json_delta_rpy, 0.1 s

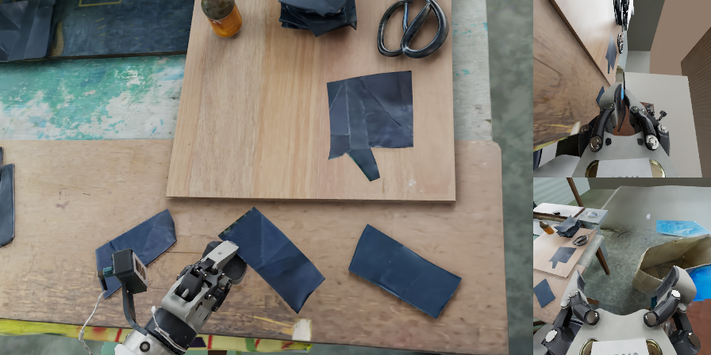R 453 -354 283, 93 23 -28, 24 -97 -1, 126. L 363 251 116, 88 -44 -19, 17 -9 98, 2. Camera 165 5 885, 34 24 -91, 8 -97 -23

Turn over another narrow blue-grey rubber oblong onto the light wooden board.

{"left": {"position": {"x": -0.8, "y": -0.3, "z": -3.0}, "rotation": {"roll": 0.1, "pitch": 0.4, "yaw": 0.6}, "grip": 0.00}}
